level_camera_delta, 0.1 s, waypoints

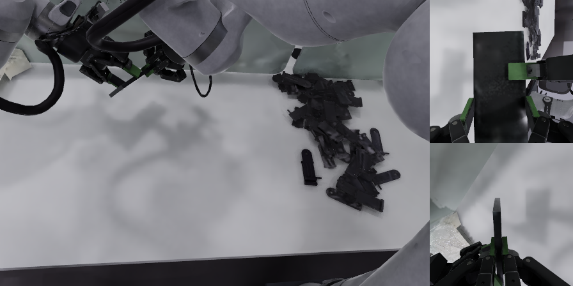R -81 574 556, -54 82 19, 64 55 -54, 11. L -124 584 525, 81 57 -14, 54 -82 -18, 74. Camera 742, 12 84 53, 99 -14 0

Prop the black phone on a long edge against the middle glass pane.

R502500497499500500489 L501500498499500500460
